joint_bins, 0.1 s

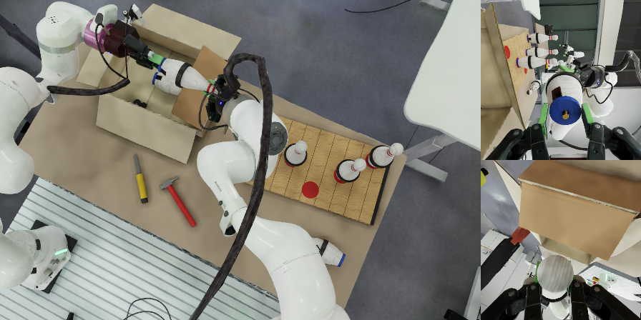R joints -13 32 55 -92 1 153 109, 666 61 250, 33 66 -68, -91 2 -42, 26. L joints -8 31 20 -91 -94 76 33, 668 220 253, -1 -100 0, 1 0 100, 43. Camera 372 -188 1262, 15 9 -99, 44 -90 -1

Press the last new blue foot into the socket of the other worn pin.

128 128 128 128 128 128 128 0 128 128 128 128 128 128 128 10
